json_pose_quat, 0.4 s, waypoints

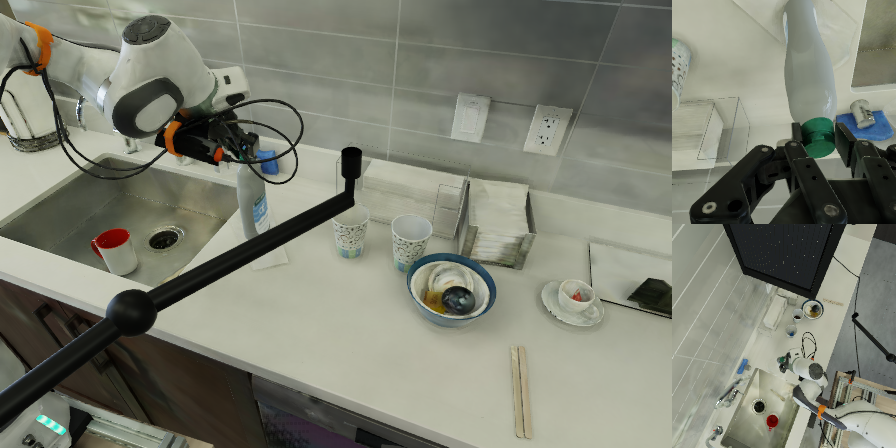R 541 -205 232, 47 -9 -88, 19 98 0, 30. Camera -161 -637 722, 72 23 -65, 30 -95 -1
{"arm": {"position": [0.541, -0.205, 0.232], "rotation": [0.243, 0.092, 0.965, -0.023], "gripper": 0.030}}

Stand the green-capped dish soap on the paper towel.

{"arm": {"position": [0.541, -0.207, 0.223], "rotation": [0.255, 0.099, 0.961, -0.028], "gripper": 0.001}}
